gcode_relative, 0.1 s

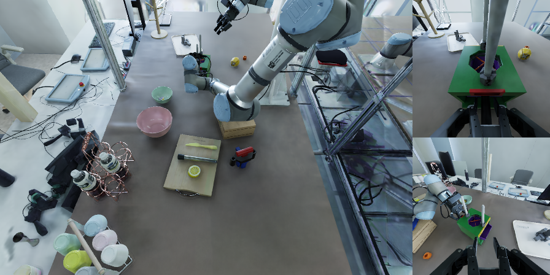R 348 -279 280, 64 30 -71, 41 -91 -1, 42. L 476 -79 79, -9 -64 -76, -99 13 1, 42. Camera 397 1114 1000, 1 -59 -81, -100 -2 1

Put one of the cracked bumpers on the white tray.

T1 G91 G1 X10.6 Y9.8 Z-13.2 A0.0 B0.1 C-4.0 S42.3
T2 G91 G1 X0.8 Y14.0 Z4.9 A0.6 B0.6 C1.4 S42.2
